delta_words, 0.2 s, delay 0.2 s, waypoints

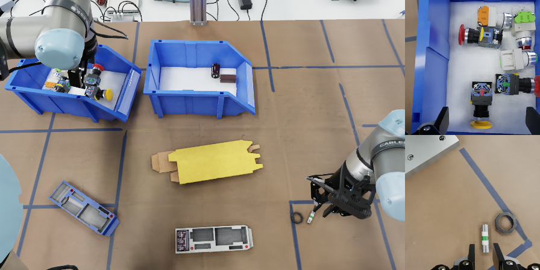R 310 721 136, -18 94 -29, -84 0 54, 23. L -336 632 502, -26 96 4, 14 0 99, 88. Camera 771, 0 90 44, 100 0 0

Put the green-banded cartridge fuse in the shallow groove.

R left 12 down 20 near 10 ccw 2 L right 0 tipaway 0
